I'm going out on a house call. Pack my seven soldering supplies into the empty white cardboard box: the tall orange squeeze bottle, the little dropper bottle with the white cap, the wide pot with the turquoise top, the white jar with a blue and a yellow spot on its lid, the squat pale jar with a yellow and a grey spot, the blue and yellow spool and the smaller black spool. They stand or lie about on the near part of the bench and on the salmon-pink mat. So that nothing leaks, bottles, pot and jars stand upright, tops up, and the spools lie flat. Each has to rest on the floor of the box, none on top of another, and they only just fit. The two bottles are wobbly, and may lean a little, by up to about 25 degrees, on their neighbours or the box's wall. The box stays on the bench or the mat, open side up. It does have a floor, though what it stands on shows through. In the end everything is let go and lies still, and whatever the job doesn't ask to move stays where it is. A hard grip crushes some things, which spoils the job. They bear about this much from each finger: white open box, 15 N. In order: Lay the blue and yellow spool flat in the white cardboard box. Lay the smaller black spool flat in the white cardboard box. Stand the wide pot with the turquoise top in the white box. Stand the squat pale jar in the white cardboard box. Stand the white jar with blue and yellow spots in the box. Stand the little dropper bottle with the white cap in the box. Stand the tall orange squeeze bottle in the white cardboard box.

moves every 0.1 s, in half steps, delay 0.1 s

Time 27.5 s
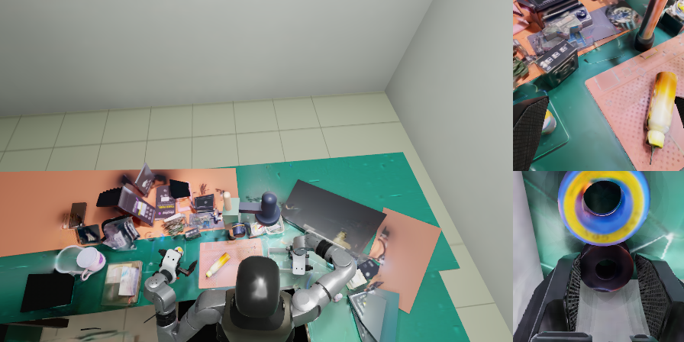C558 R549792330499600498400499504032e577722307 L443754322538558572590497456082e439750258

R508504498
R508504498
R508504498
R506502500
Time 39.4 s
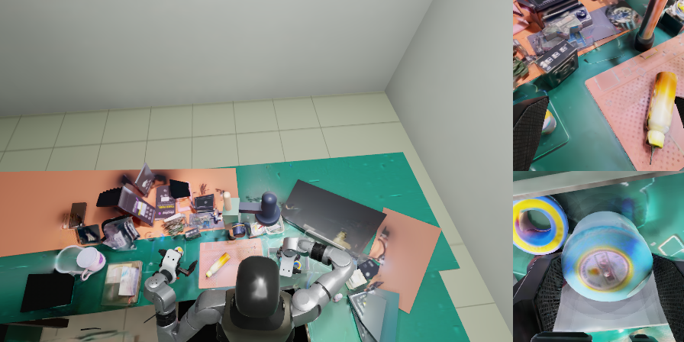C558 R539787327500600499402500519052e576723308 L443754322538558572590497456082e439750258

R518506499
R518506499
R518506497
R518506497
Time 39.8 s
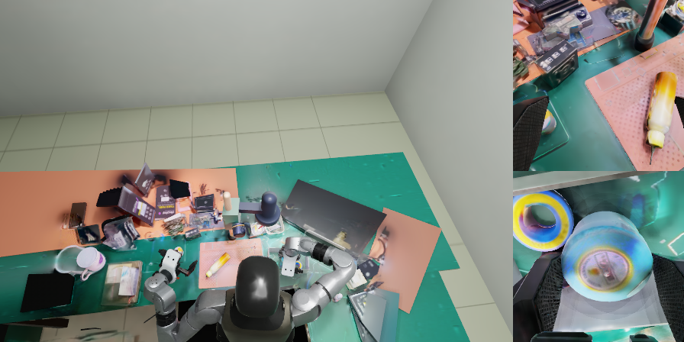C558 R541787327500600499402500519052e577722307 L443754322538558572590497456082e439750258

R518506497
R518506497
R518506497
R520506497
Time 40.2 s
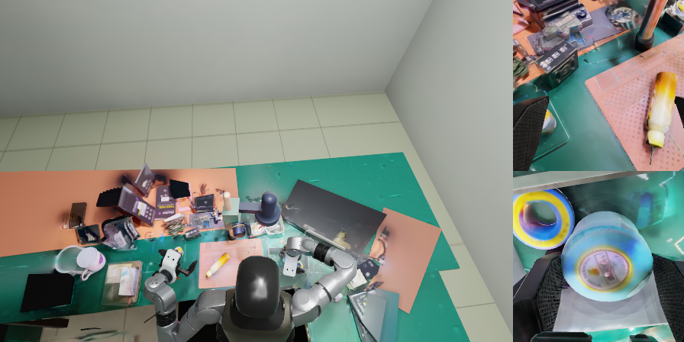C558 R542787327499600499402499518052e578722306 L443754322538558572590497456082e439750258

R518506497
R520508497
R516508497
R514506498
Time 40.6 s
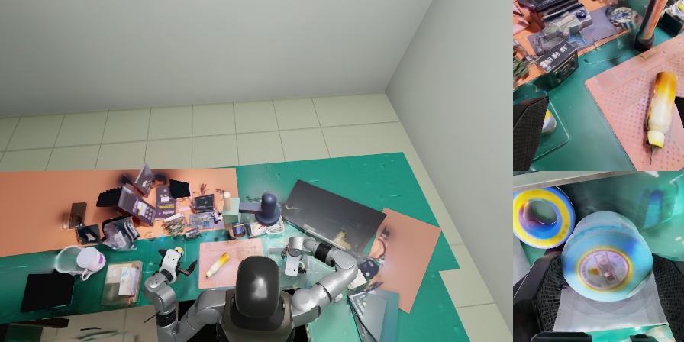C558 R544787327499600500402499518052e578721305 L443754322538558572590497456082e439750258

R512506498
R510506498
R510506496
R510504496
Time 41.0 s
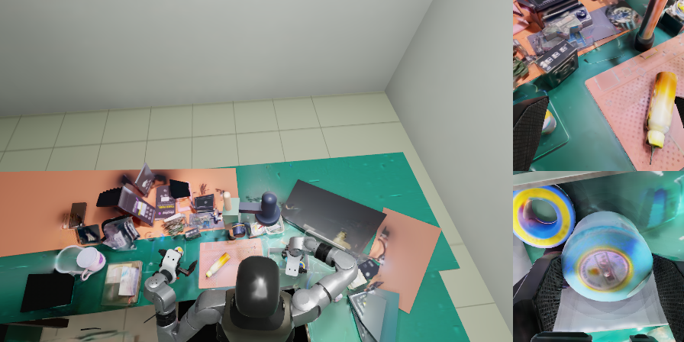C558 R544787327499600499402500518052e578721305 L443754322538558572590497456082e439750258

R508504498
R504502498
hold
hold
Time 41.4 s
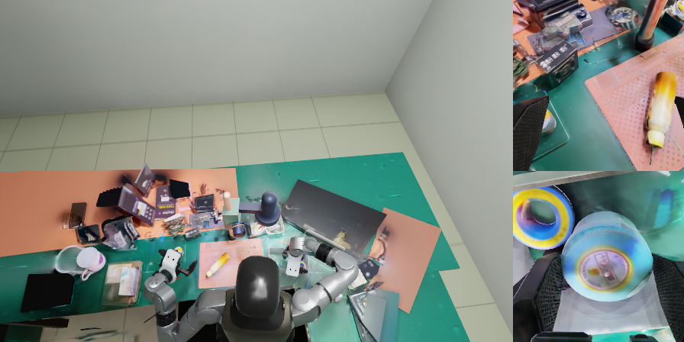C558 R545788327500600499402500518052e579721305 L443754322538558572590497456082e439750258

hold
R502500500500502500514
R500500500500502500506
R500500500
hold
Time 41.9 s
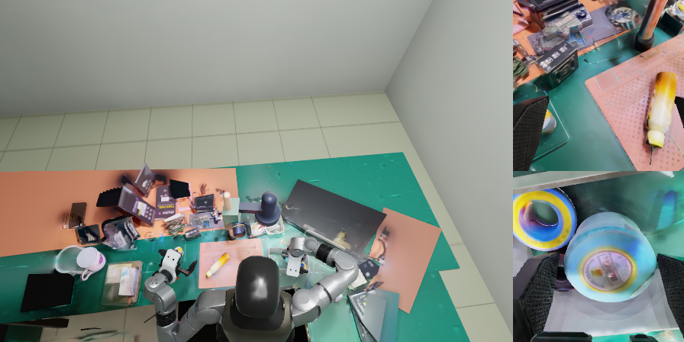C558 R546788327501600499402501519059e579721305 L443754322538558572590497456082e439750258

hold
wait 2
R498488500 L496504496498504502500
R498478500 L490508494496506506500
R498458500 L477518485490514514500
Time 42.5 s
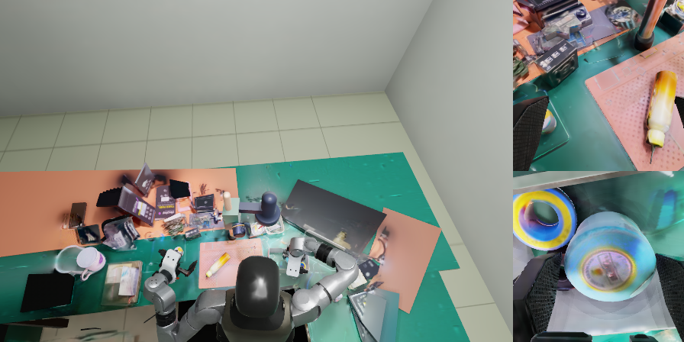C558 R546787327501600499402501519058e579721304 L443754322538558572589497455082e439749257

R498444500 L467526479487522520500e485454470
R502444496498502502500 L459532475483528525492e483444469
R504450490496506502500 L461532475485530523492
R521460475494516504500 L459530477487530522492
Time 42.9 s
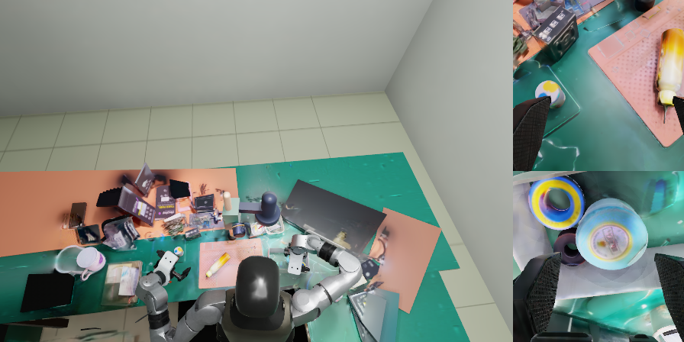C558 R547779327501600500402502521058e581716302 L437759318539570560583502444078e437742253

R537464465494526506500 L455534473485530525500
R554478454494536508495 L453536472481532527494e482452499
R556494444492536510495 L453536470481530529500e482448501
R562502442490538510495 L455534471483530527494
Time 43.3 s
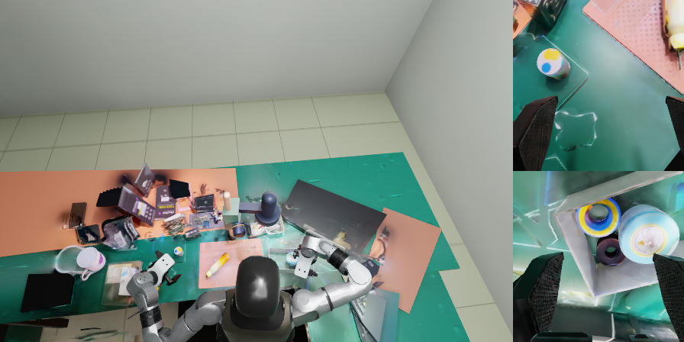C558 R556774321499600497407501538054e585711292 L430765312537582544570507429069e434736252

R560504440490538510500 L455532475487530524500
R564504440490540508500 L451534472483530527494
R568504440490540508500 L451534470481530527500e485462517
R566506442490540510495 L453534468481530527494e485458517
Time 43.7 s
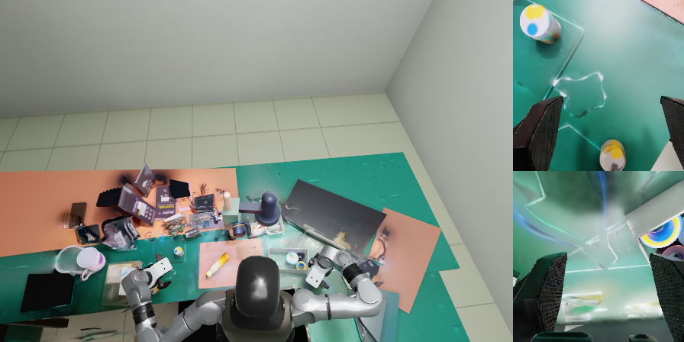C558 R568774311495600494419499559051e587707278 L422771308530591529555508417063e432731254

R570506440490540510495 L455534469483530525500
R570506440490542510495 L455532473487528522494
R574504437490544508500 L451532472485528527500
R568504442490540508500 L453532470483528527494e491474524
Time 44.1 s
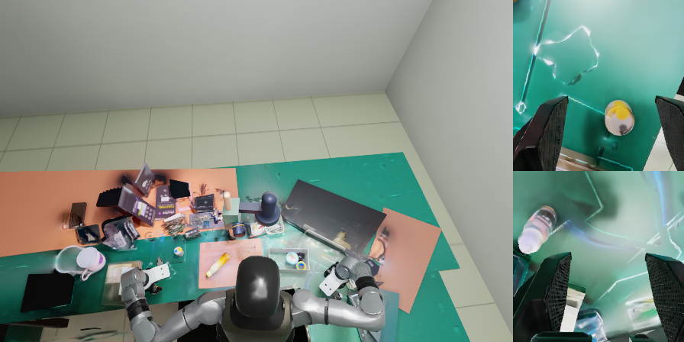C558 R581774301488599491436499577045e586703270 L415777302520597513537505407056e429725258

R562504446490538508500 L455532471483528525500e491474526
R547502460492528506500 L465524479487520518500
R535502469496522504500 L476516487494512512500
R517502481498512502500 L486508492496506506500
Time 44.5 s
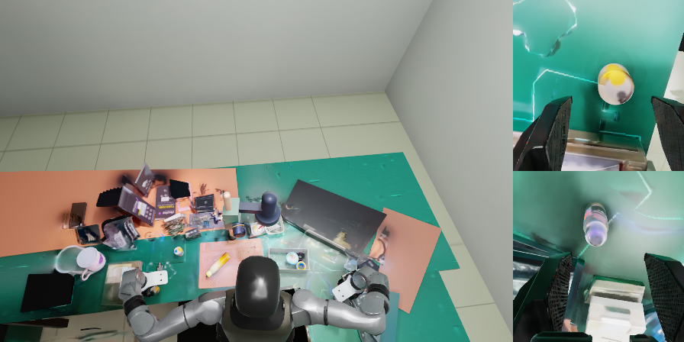C558 R590775293483598490452501588044e585703269 L408782298508600502522500402051e428722262

R508502488498508500500 L492502498
R506500490 L494500500
R504500490e498494506
R504500492e498494508 L496498500
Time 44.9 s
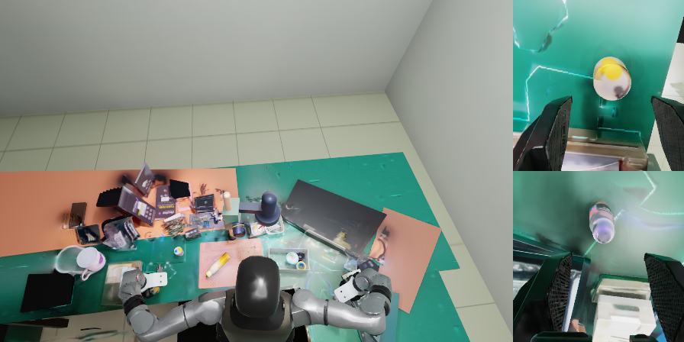C558 R591775292482598490454501589044e585703269 L407783297506600500519499402051e428722262

R504498502 L498498502
R502496510 L498498502
L498498502
R502502492
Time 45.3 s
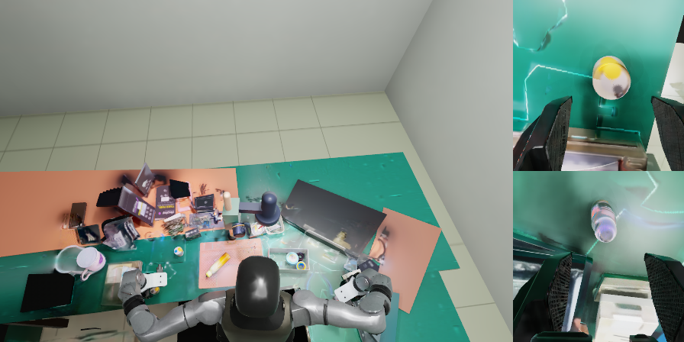C558 R591775292482598490455501589044e585702269 L407783297506600500519499402051e428722262

R502502496
hold
hold
hold
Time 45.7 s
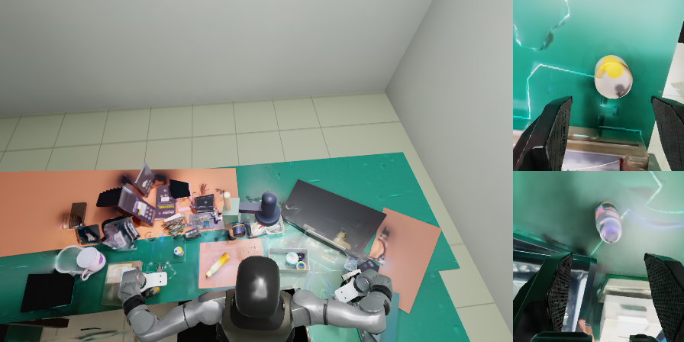C558 R592775291482598490456501590044e585702269 L407783297506600501519499402051e428723262

hold
Le504528492
Le508558490
Le514576494
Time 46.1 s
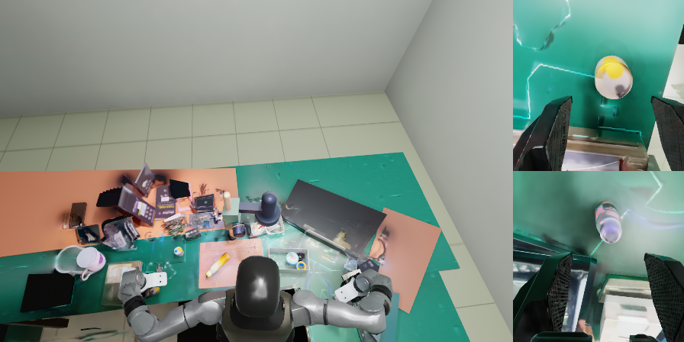C558 R592775291482598490456501590044e585702269 L407783298506600502521501402051e428725262

L496496498
L498498496
hold
L506504502
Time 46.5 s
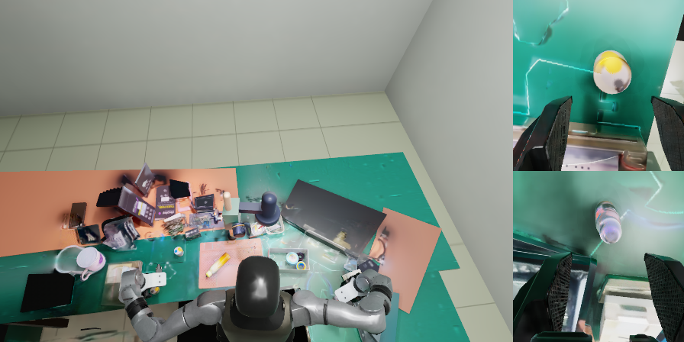C558 R592775291482598490456501590044e585702269 L406783297505600500520499402051e429731261

L504502502
hold
hold
hold
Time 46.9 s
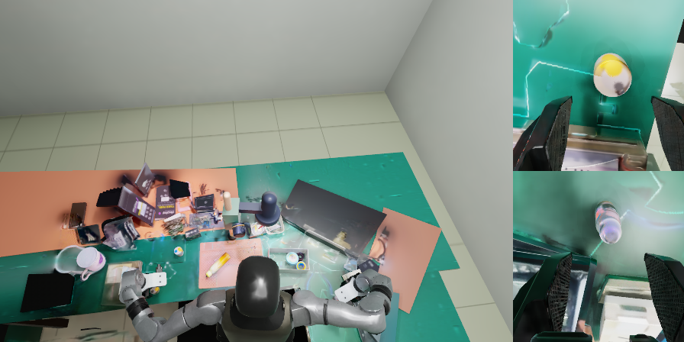C558 R592775291482598490456501590044e585702269 L406783297506600500520499402051e430733261

hold
hold
hold
L500508500
L500514498
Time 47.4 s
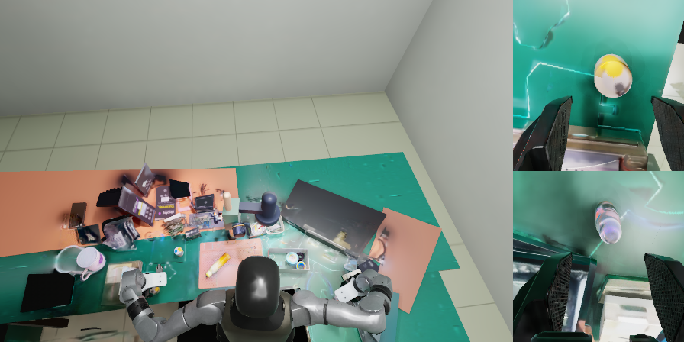C558 R592775291482598490456501590044e585702269 L406783297506600501520500402051e430733261

L498520494
L498522492e496480500
L500520492e494474500
L502516494
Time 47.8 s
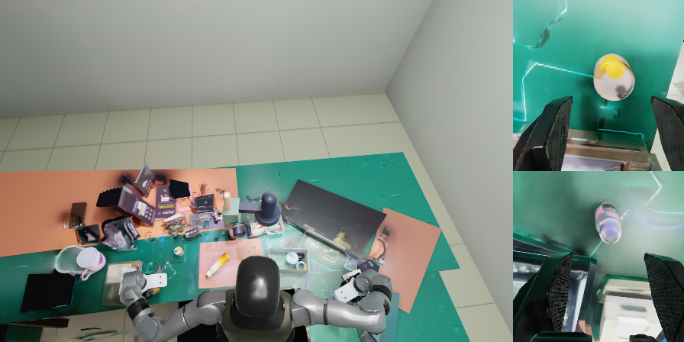C558 R592775291482598490456501590044e585702269 L406786297505600501519500402051e430733261

L504516500
L502514500
L500512498e496486504
L500512496e496484504
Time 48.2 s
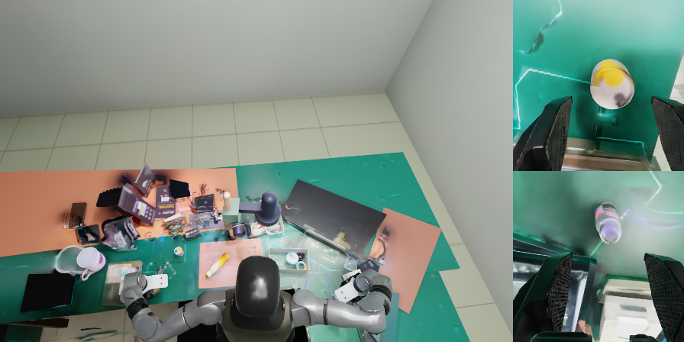C558 R592775291482598490456501590044e585702269 L406787297506600501520500402051e429731261

L502512494
L502512500
L500512498
L500512498
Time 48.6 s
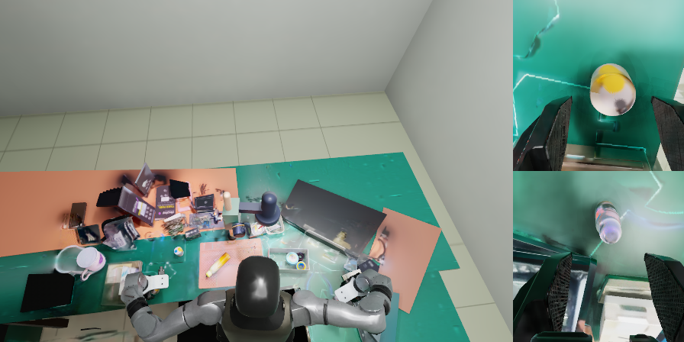C558 R592775291482598490456501590044e585702269 L407789297506600501519500402051e429730262

L498512496
L498510494
L498510494
L500512494
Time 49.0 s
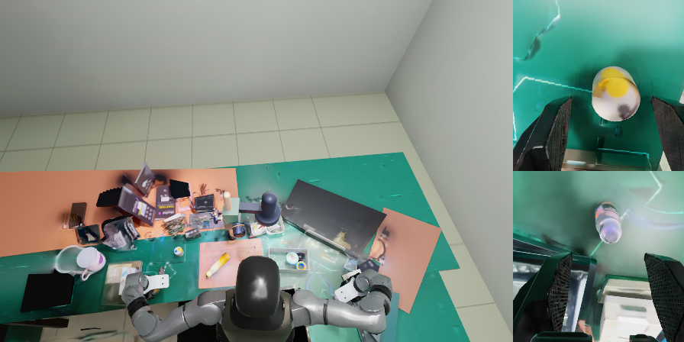C558 R592775291482598490456501590044e585702269 L407791297506600501519500402051e429730262

L500512494
L500510494
L498506494
L500506494498498500471
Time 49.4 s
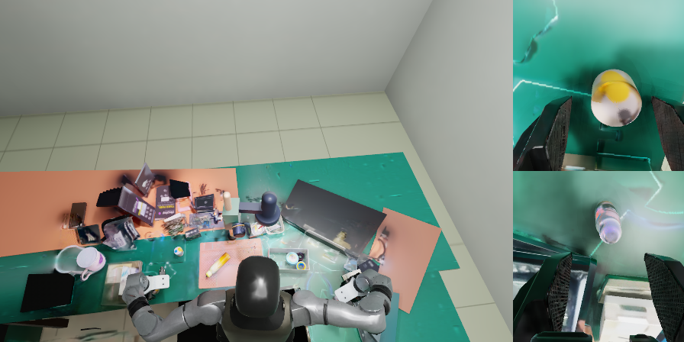C558 R592775291482598490456501590044e585702269 L407792297506600501519500402051e429731262

L500504494498498500471
L500504496498498500482
L500502496498498500493
L500502496498500500493
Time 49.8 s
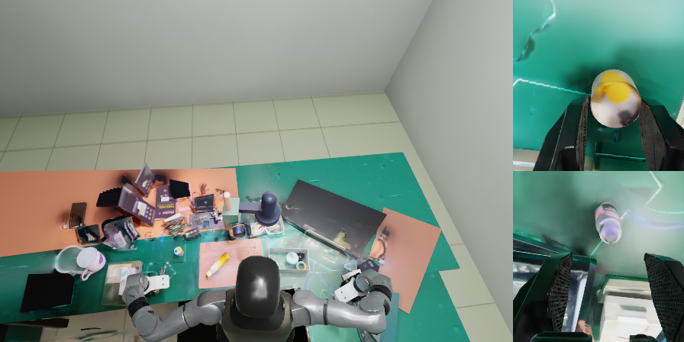C558 R592775291482598490456501590044e585702269 L407792297506600501520500402029e429731262

L500502498500500500493
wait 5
L504490500
L508480504500504500490
L516460513500508498490
L523446531504514498490
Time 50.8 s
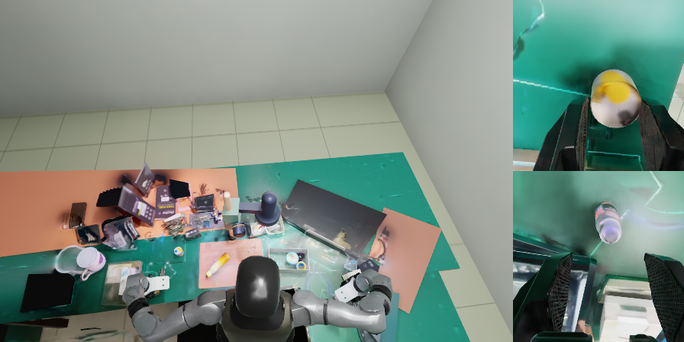C558 R592775291482598490456501590044e585702269 L407791295506600499519498402029e429730262

L536454545506524500490
L546470552506532500490e493472518
L558486560504540500490e491472530
L566494562502544498490
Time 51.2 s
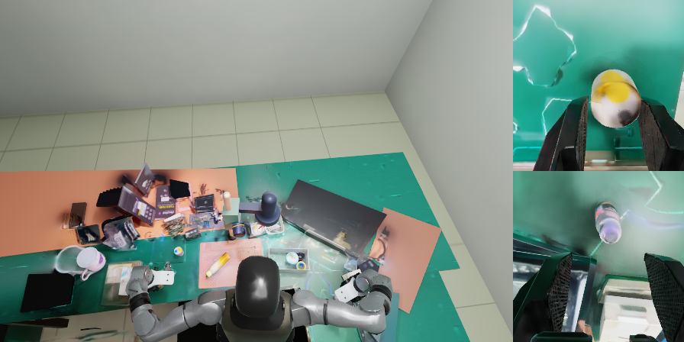C558 R592775291482598490456501590044e585702269 L412785300506600499507498400029e428726262

L574498562502544496490
L574500556502544498490
L576498547502544498490
L576498543502546498490
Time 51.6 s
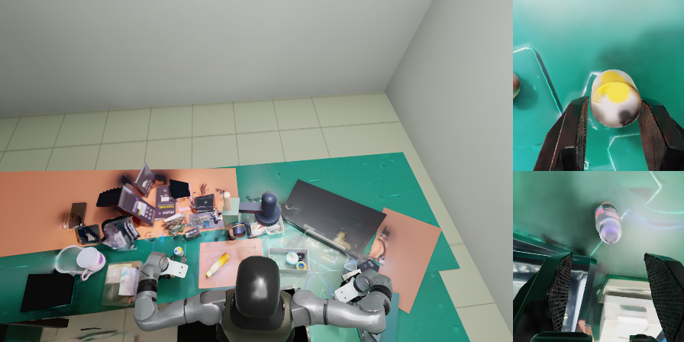C558 R592775291482598490456501590044e585702269 L425784312505600497477499403029e426722271

L581496535500544498490
L585494529500544498490
L595494517498544498490
L600494509496544498490e503512540
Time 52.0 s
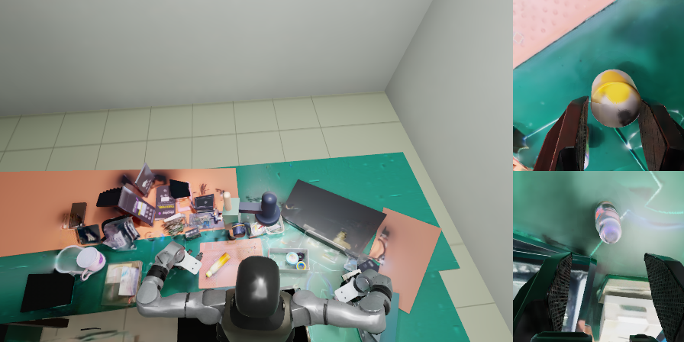C558 R592775291482598490456501590044e585702269 L439782320504600498450500413029e427719280

L606496490494542498490
L605502470490542500490
L601492471494546504490
L603486479498546504490
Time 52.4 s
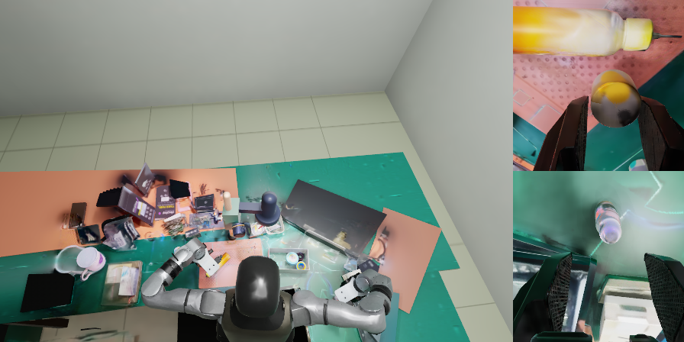C558 R592775291482598490456501590044e585702269 L456781321507600496432502427029e427724286

L603484479498546504490
L601484481498544506490e543506597
L599488475496544506490
L601496469492544506490
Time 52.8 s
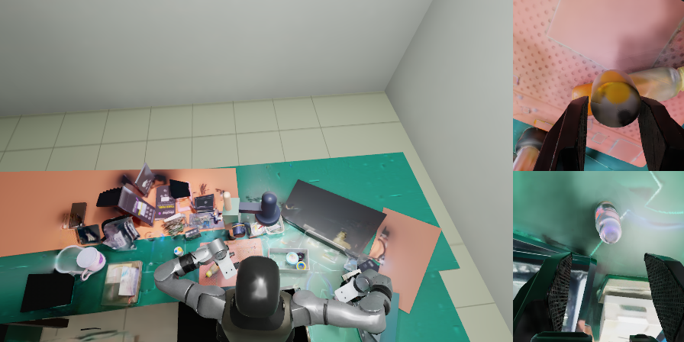C558 R592775291482598490456501590044e585702269 L478777319505600497412503453029e434733301

L601498471492544506490
L597496481496542506490
L606498492496534504490
L612496506500528504490
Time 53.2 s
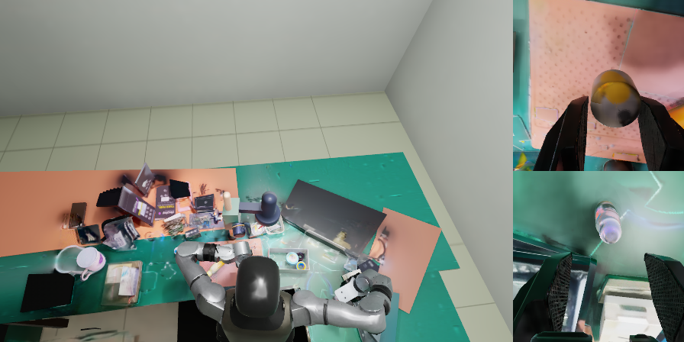C558 R592775291482598490456501590044e585702269 L498775315502600493402501479029e451731318

L621496516502524502490
L621496524502522502490
L611496528502520502490e612466510
L603494527502520500490e604460499
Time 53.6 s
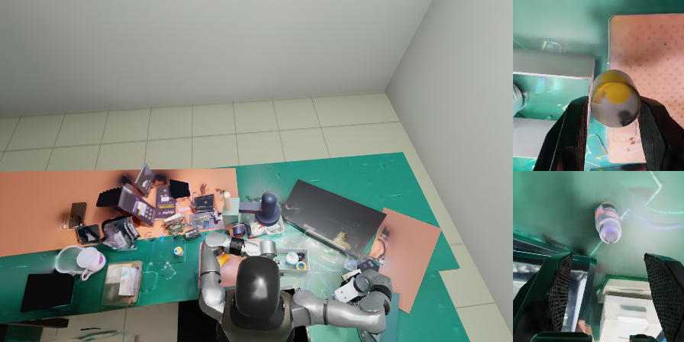C558 R592775291482598490456501590044e585702269 L519776316500600492400500495029e472731325

L571494522502514500490
L551496514502510498490
L526492509502506498490
L514490508e514478500
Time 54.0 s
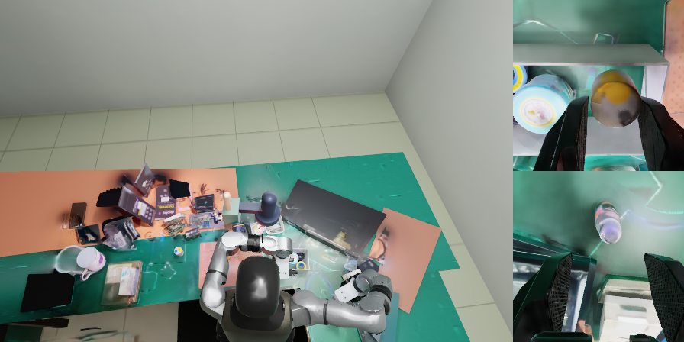C558 R592775291482598490456501590044e585702269 L530777319499600492400499503029e485727325

L508488504e506478500
L506488502
L508490502
L508488504
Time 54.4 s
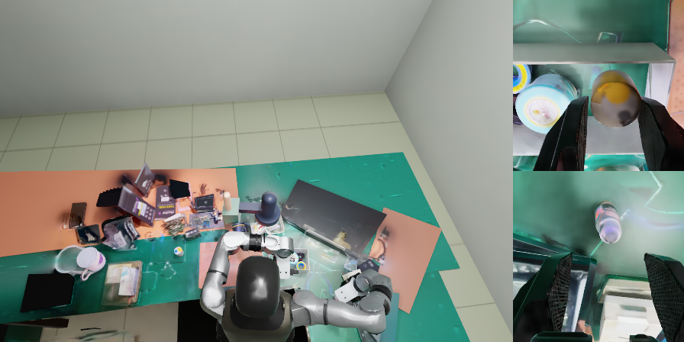C558 R592775291482598490456501590044e585702269 L531776319498600492400499504029e486725325

L506490504
L506494500
L504496500
L502496500
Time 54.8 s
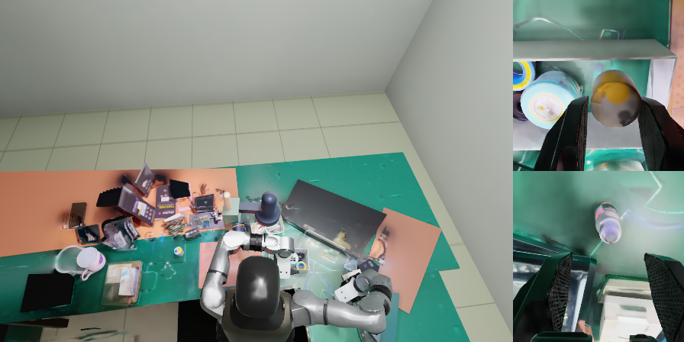C558 R592775291482598490456501590044e585702269 L532776320499600493400499505029e486724325

hold
hold
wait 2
L504510508502498500490
L508518514502496500490
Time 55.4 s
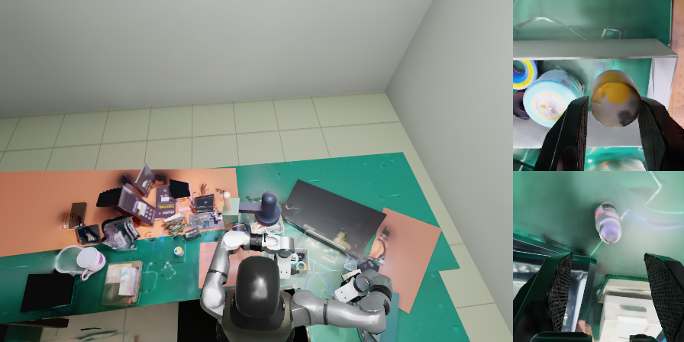C558 R592775291482598490456501590044e585702269 L532775320499600493400500505029e486724325

L506518512
L500526508e510490498
L498532502e508492498
L496538498
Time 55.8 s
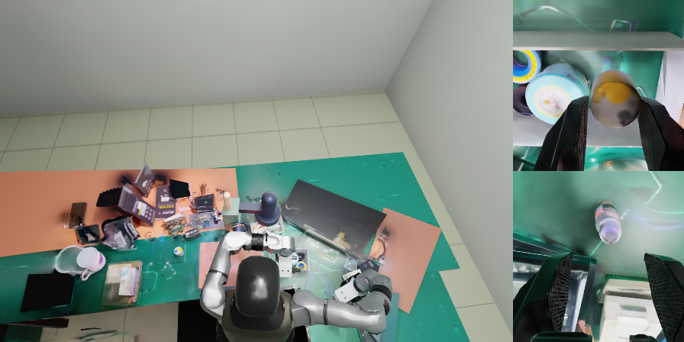C558 R592775291482598490456501590044e585702269 L533777322501600494400501503029e487724324

L496538496
L496536498
L496532500
L496530502
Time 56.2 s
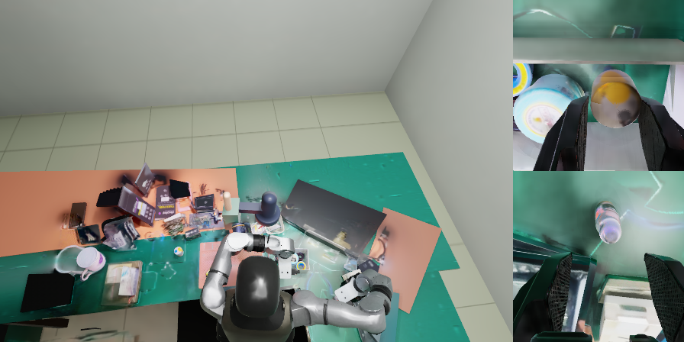C558 R592775291482598490456501590044e585702269 L533783321500600493400501502029e488725324

L496526502e508502498
L496524500e508502498
L494524498
L496518498
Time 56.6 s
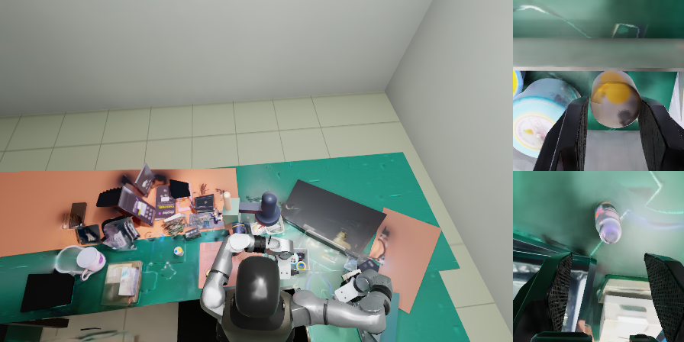C558 R592775291482598490456501590044e585702269 L533787322500600494400501503029e489726323

L498516498
L502514498
L504516496
L502516498
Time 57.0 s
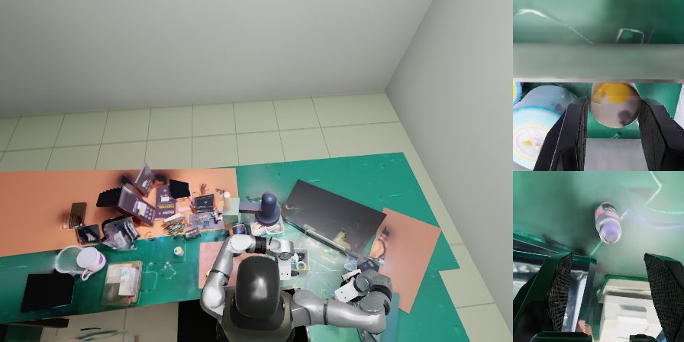C558 R592775291482598490456501590044e585702269 L534789321500600493400501503029e490727323

L500514498
L500514498
L502514498
L504512498
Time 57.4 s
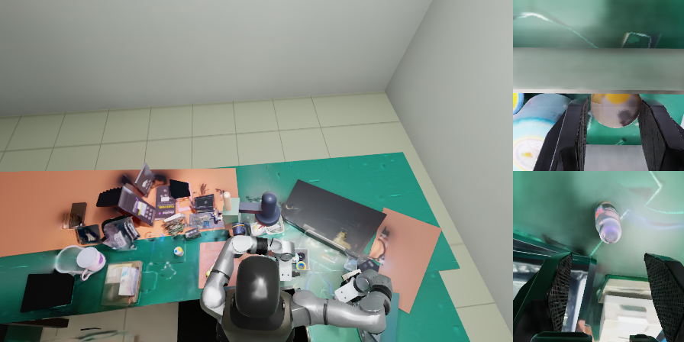C558 R592775291482598490456501590044e585702269 L535790320500600493400500503029e491728322

L504508498
L504506496
L504506496
L504506496
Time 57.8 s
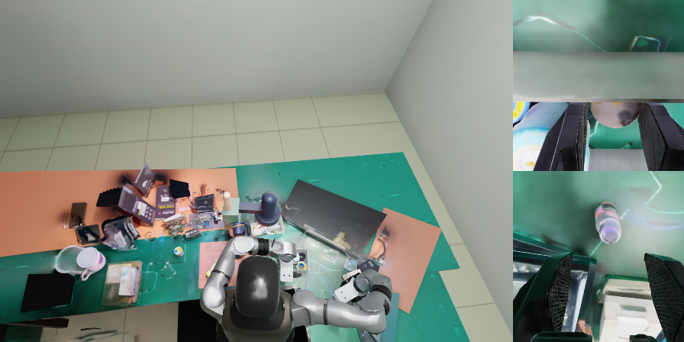C558 R592775291482598490456501590044e585702269 L536791320500600493400501503029e493729322

L504506498
L506506496
L504506498
L502506498
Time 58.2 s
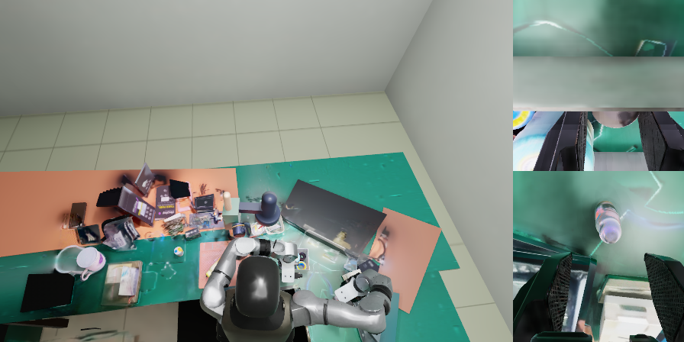C558 R592775291482598490456501590044e585702269 L537791319500600493400500503029e494729321

L498506500
L498504500
L498504498
L498506498
L498504500
L498504500
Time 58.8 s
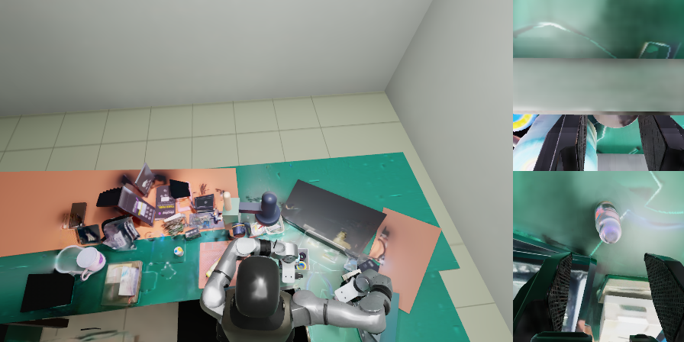C558 R592775291482598490456501590044e585702269 L538791319500600493400500503029e494729321

hold
hold
hold
hold
L500500500498500500514
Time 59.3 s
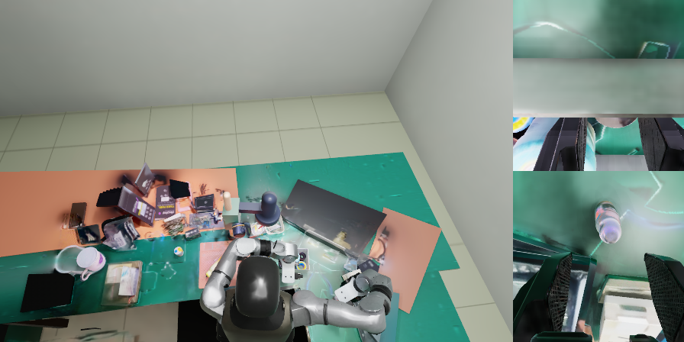C558 R592775291482598490456501590044e585702269 L537792319500600494400500503029e494729321

L500500500498500500506
hold
hold
hold
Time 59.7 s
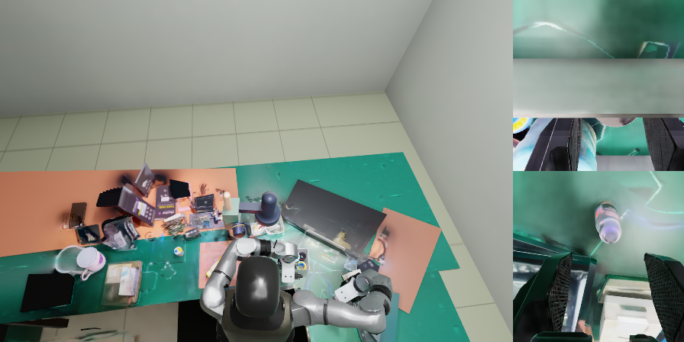C558 R592775291482598490456501590044e585702269 L537792319499600493400500503035e494730321

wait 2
L500488500
L500478500
L502452500
L502432498
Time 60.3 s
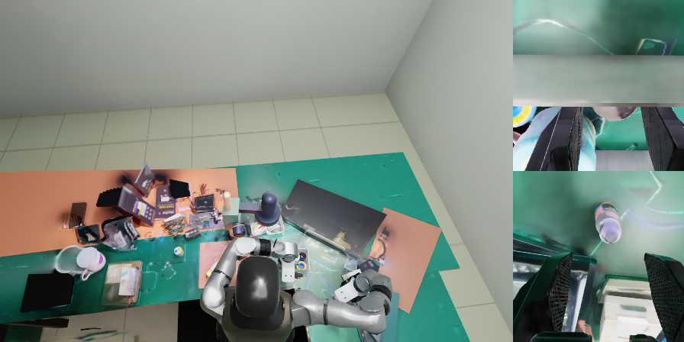C558 R592775291482598490456501590044e585702269 L537789320499600493400500503035e494728321

L502426496
L500432492
L476454493500498500500
L452472492502496500500
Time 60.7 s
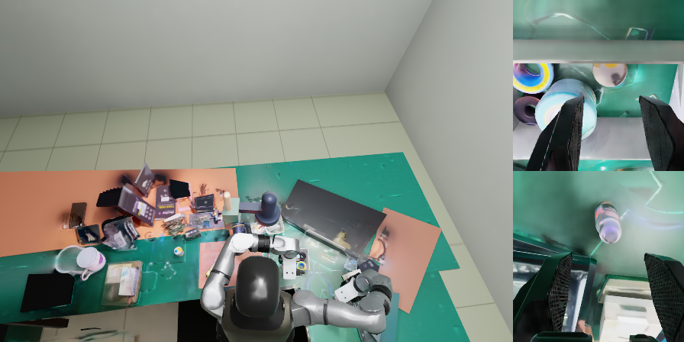C558 R592775291482598490456501590044e585702269 L537778320499600494400500502035e491721323

L420482487504494500500e425462521
L399482483504492500500e408458515
L381486482504492502505
L379490478504492500505
